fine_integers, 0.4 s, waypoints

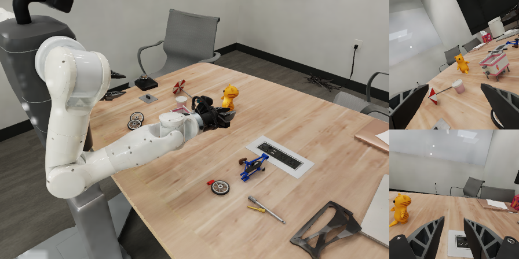R 438 -318 206, 99 -5 -12, -3 -99 12, 28. L 329 204 159, 80 -60 -4, -55 -70 -46, 79. Camera -241 -856 752, 56 59 -58, 72 -69 0
43820,-31802,20574,22660,854,20024,2841,32917,20430,15897,18550,-11684,20887,7940

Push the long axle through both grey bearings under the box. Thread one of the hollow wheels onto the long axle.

42176,-41630,19700,26052,-3184,15899,2704,32382,18385,13730,18449,-14940,17664,7940
